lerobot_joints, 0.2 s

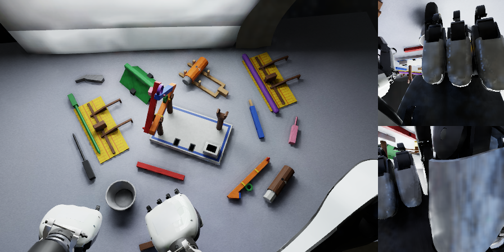R joints -40 -109 36 -102 -92 31, 219 71 35, -5 23 -97, -97 -25 -1, 34, tips 23 102 80, 26 46 88, 23 74 8, 40 72 -2, 58 70 -13. L joints 60 -24 14 89 33 -54, 174 236 87, -40 -37 -84, 89 7 -45, 98, tips 30 -136 69, 32 -13 82, 15 -76 6, 30 -74 -6, 46 -72 -18. Camera 166 40 744, 40 -2 -92, -6 -100 0
{"right_j1.pos": -40.1, "right_j2.pos": -108.9, "right_j3.pos": 36.0, "right_j4.pos": -101.9, "right_j5.pos": -91.7, "right_j6.pos": 31.2, "right_grip.pos": 35, "right_thumb_x.pos": 22.8, "right_thumb_y.pos": 102.3, "right_thumb_z.pos": 80.3, "right_index_x.pos": 26.1, "right_index_y.pos": 46.2, "right_index_z.pos": 87.8, "right_middle_x.pos": 23.1, "right_middle_y.pos": 74.4, "right_middle_z.pos": 8.0, "right_ring_x.pos": 40.5, "right_ring_y.pos": 72.0, "right_ring_z.pos": -2.4, "right_little_x.pos": 57.7, "right_little_y.pos": 69.6, "right_little_z.pos": -13.0, "left_j1.pos": 59.7, "left_j2.pos": -24.4, "left_j3.pos": 14.0, "left_j4.pos": 89.2, "left_j5.pos": 32.6, "left_j6.pos": -54.3, "left_grip.pos": 100, "left_thumb_x.pos": 30.0, "left_thumb_y.pos": -136.0, "left_thumb_z.pos": 69.2, "left_index_x.pos": 32.4, "left_index_y.pos": -12.8, "left_index_z.pos": 81.6, "left_middle_x.pos": 14.9, "left_middle_y.pos": -75.9, "left_middle_z.pos": 5.7, "left_ring_x.pos": 30.1, "left_ring_y.pos": -74.2, "left_ring_z.pos": -5.6, "left_little_x.pos": 45.5, "left_little_y.pos": -72.4, "left_little_z.pos": -17.9}

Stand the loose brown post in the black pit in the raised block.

{"right_j1.pos": -42.6, "right_j2.pos": -109.8, "right_j3.pos": 39.0, "right_j4.pos": -103.8, "right_j5.pos": -89.4, "right_j6.pos": 32.1, "right_grip.pos": 32, "right_thumb_x.pos": 22.8, "right_thumb_y.pos": 102.5, "right_thumb_z.pos": 80.3, "right_index_x.pos": 26.1, "right_index_y.pos": 45.9, "right_index_z.pos": 87.9, "right_middle_x.pos": 23.1, "right_middle_y.pos": 74.4, "right_middle_z.pos": 8.0, "right_ring_x.pos": 40.5, "right_ring_y.pos": 72.0, "right_ring_z.pos": -2.4, "right_little_x.pos": 57.7, "right_little_y.pos": 69.6, "right_little_z.pos": -13.0, "left_j1.pos": 59.7, "left_j2.pos": -24.4, "left_j3.pos": 14.0, "left_j4.pos": 89.2, "left_j5.pos": 32.6, "left_j6.pos": -54.3, "left_grip.pos": 100, "left_thumb_x.pos": 30.0, "left_thumb_y.pos": -136.0, "left_thumb_z.pos": 69.2, "left_index_x.pos": 32.4, "left_index_y.pos": -12.8, "left_index_z.pos": 81.6, "left_middle_x.pos": 14.9, "left_middle_y.pos": -75.9, "left_middle_z.pos": 5.7, "left_ring_x.pos": 30.1, "left_ring_y.pos": -74.2, "left_ring_z.pos": -5.6, "left_little_x.pos": 45.5, "left_little_y.pos": -72.4, "left_little_z.pos": -17.9}
